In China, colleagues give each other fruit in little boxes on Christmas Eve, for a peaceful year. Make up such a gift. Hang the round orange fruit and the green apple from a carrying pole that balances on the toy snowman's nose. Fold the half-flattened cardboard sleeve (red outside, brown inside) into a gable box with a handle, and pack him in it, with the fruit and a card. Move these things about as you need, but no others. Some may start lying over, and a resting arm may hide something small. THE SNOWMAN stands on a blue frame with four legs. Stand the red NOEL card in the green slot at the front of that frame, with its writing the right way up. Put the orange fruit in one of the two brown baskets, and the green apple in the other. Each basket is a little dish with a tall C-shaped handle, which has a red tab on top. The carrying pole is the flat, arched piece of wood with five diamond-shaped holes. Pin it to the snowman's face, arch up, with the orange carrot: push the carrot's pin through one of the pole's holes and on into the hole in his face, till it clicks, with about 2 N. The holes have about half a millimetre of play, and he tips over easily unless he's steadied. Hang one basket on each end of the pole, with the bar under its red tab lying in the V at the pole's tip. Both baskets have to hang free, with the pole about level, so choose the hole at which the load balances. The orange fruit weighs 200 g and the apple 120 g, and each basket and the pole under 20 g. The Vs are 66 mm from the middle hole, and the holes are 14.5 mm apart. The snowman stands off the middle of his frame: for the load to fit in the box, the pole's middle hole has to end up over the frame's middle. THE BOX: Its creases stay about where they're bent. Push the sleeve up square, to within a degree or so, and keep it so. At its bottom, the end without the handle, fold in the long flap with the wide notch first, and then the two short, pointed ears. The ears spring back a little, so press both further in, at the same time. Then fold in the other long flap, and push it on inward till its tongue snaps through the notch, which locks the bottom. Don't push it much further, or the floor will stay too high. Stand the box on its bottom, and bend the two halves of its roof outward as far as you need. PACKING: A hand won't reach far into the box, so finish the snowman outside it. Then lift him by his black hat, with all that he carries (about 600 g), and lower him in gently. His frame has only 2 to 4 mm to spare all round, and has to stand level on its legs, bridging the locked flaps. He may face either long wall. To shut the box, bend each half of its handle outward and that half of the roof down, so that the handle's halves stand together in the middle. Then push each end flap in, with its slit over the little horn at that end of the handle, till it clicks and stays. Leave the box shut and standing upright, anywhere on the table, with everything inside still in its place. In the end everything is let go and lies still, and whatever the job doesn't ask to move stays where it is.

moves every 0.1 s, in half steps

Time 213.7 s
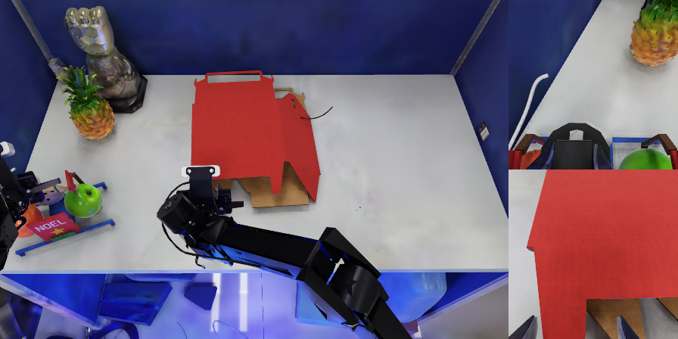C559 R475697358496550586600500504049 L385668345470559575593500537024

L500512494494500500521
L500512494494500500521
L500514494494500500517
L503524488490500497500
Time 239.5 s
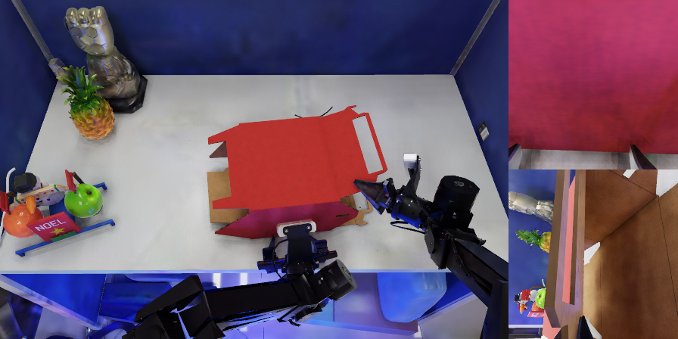C559 R555677349428527564541591507003 L522708332487547587599500515068

R490504469493492508498 L494498504
R488504475491490509498 L494498504
R487504481491490509498 L494498504
R487506483491490507498 L494498504
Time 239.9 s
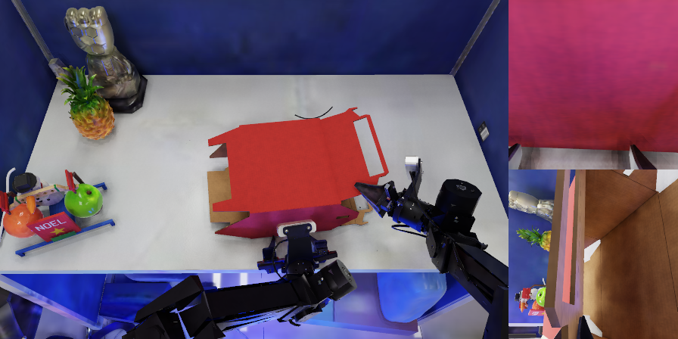C559 R556677347428527564541591507003 L522708332487547587599500515068

R487504483491490507498 L494498504
R487506483491492507498 L494498504
R487506485491492507498 L494498504
R489506485491492507498 L494498504
R489506485491492507498 L494498504
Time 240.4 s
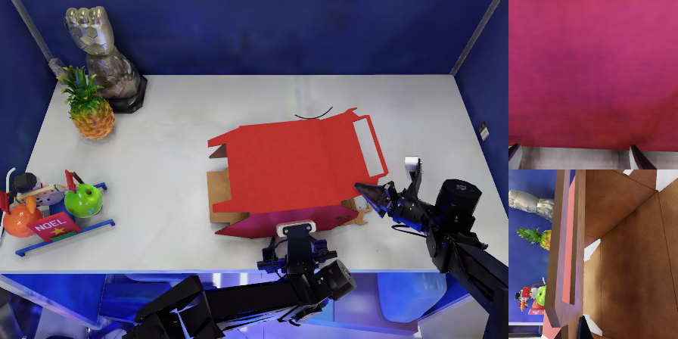C559 R555677347428527563541591507003 L521708332487547587599500515069

R489504485491492507498 L494498504
R489506487491492507498 L498498502
R489506487493492508498
R491506487493492508498
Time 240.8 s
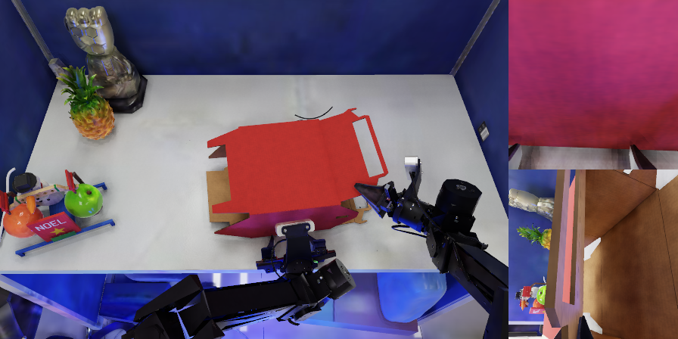C559 R555677347427527563541591508003 L521708333486547587599500515069

R491504487493492508498
R489506487491492507498
R489504487491492507498
R489506487491492507498
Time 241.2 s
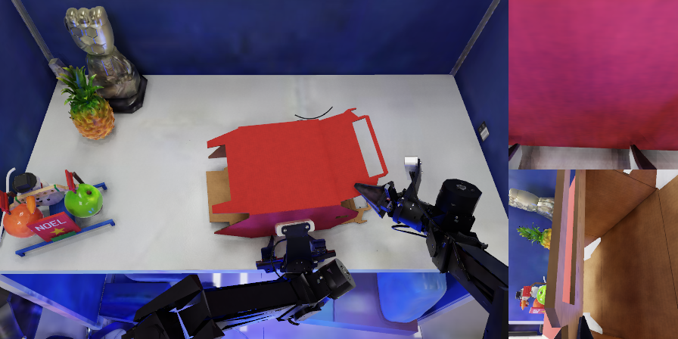C559 R555677347427527563541591508003 L521708333486547587599500516069

R489506487493494508498
R489504487493494508498
R491504487491494507498
R491506487491494507498
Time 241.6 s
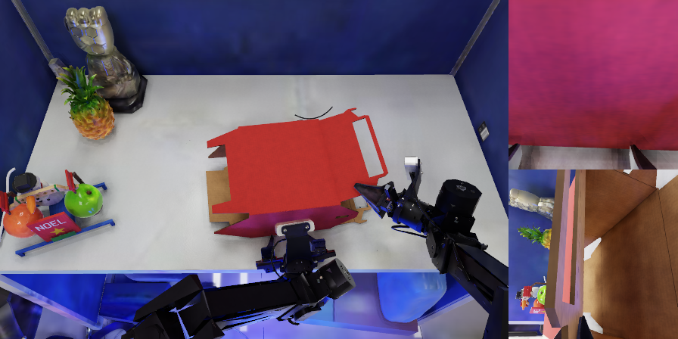C559 R555677347427527563540591508003 L521708333486547587599500516069

R491506487491494507498
R491506485491494507498
R491508483489494507498
R491508481487494507498
R491510481485492507498
R491510483488492505498
